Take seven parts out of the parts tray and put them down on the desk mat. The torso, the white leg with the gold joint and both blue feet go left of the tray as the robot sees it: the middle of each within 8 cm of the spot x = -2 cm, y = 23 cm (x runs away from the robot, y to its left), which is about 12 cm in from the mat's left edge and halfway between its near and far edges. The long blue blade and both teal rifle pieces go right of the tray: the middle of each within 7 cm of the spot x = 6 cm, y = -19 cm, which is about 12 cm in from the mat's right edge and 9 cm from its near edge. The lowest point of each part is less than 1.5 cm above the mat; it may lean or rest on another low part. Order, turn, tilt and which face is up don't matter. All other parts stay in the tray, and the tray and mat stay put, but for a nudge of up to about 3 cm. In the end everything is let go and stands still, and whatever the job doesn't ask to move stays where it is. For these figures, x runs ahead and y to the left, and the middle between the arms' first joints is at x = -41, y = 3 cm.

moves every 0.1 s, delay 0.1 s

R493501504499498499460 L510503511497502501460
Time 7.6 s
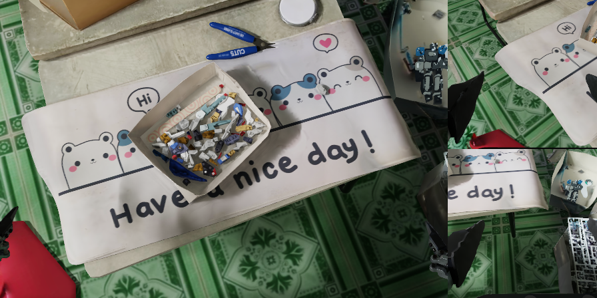C573 R583702289483560578598500522092e562665147 L415698295523557579596500471093e404646146

R487503507498495498460 L520505521495504503460
R483501510498494497460e534492504 L528502527495506503460
R489501506498496498460e531487500 L518501516497503502460e463497525
R486503504498495498464 L517501516497503502472e459492529
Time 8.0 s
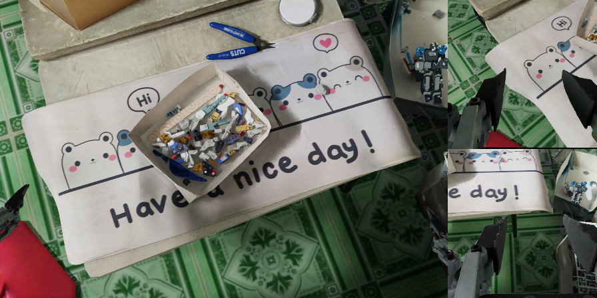C573 R579702292481562576596497526048e569664148 L422700302524563574595502467047e394651157

R485504506497495498475 L524508518494505503484
R482502509497494498489e529497511 L528505525494506503495
R489500506499496498500e523494506 L517502515497503502500e454476544
R488501504499496498500 L515505513496504503500
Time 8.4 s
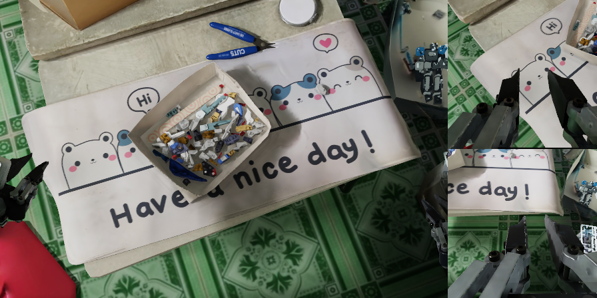C573 R574703294478566572594496533018e580663151 L431702309526569568593502462026e376647176

R485503506498495498500 L524509516493504502500
R482502509498494497500 L526506523494505504500e462476578
R488501505498496498500e548471512 L515505513497504503500e476476552
R487505501497495498500e544471515 L514505513497503503500
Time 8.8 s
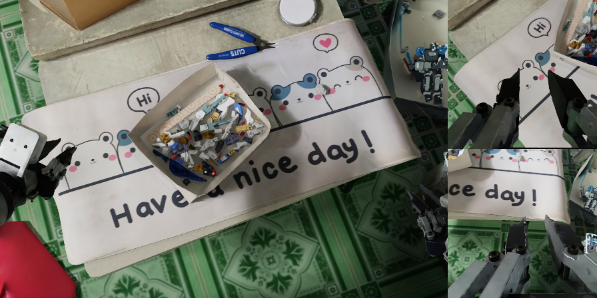C573 R569704298476568570592494538018e593658155 L441704316527575561590502457026e363640200

R485505504497495497500 L523509516494503503500
R482505505497494496500 L527505522494505504500e493489571
R488504501498495498500 L514505514496503503500e495485547
R487503501498495498500 L516505515496504504500e500487550
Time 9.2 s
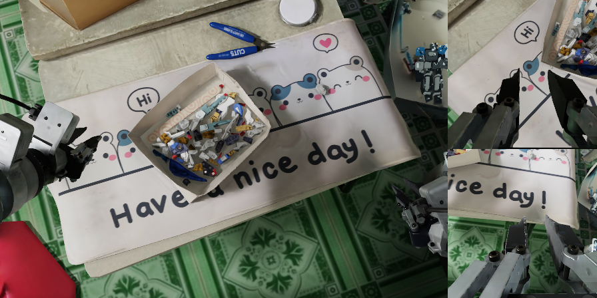C573 R564705300474571566590492544018e611647164 L450706321528579554588502452026e361637221

R485504504497495498500e532478534 L524508516495504504500
R482504506497494497500e535475542 L531508518494505504500
R490503503498496497500 L517504512497503503500e507485543
R489503502498496498500 L515504512497503503500
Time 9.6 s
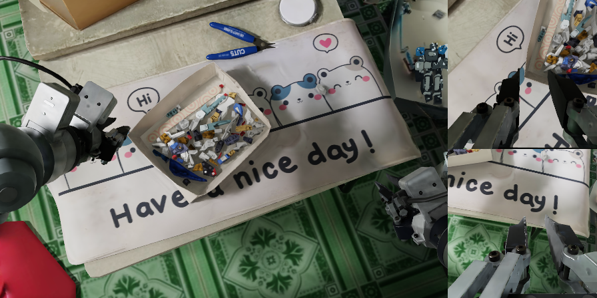C573 R558706302472574562586491550018e623640177 L460709326527584547585502447026e364632243

R485504504498495498500e520484536 L525509511494504503500
R483504505498494497500e522479545 L533508515494505503500
R491504503498496497500 L516505511497502503500
R490503503498496498500 L516505510497502503500
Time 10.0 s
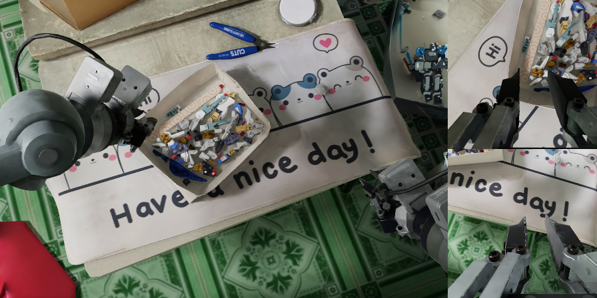C573 R552707303471576558583490555018e630634190 L471712329526588539582501442026e371628261

R486504504497496498500e512481540 L525509509494504504500e526482543
R484504505498495497500e511483545 L533508513494505504500e534477550
R492503503499496497500 L516505511497502503500
R490503502498496498500 L515508510498501502500
